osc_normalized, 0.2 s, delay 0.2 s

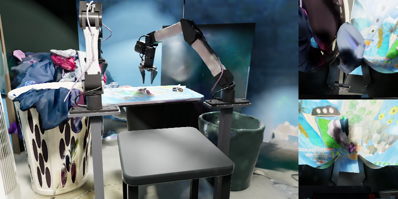R 352 10 73, 22 10 -97, 2 -100 -9, 45. L 370 300 119, 30 6 -95, 24 -97 2, 58. Camera -937 274 286, 95 -20 -24, -21 -98 0

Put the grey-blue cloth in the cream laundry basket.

[0.002, -0.001, 0.001, 0.000, 0.000, 0.000, -0.02, 0.043, 0.164, -0.002, 0.021, -0.016, 0.025, 0.61]
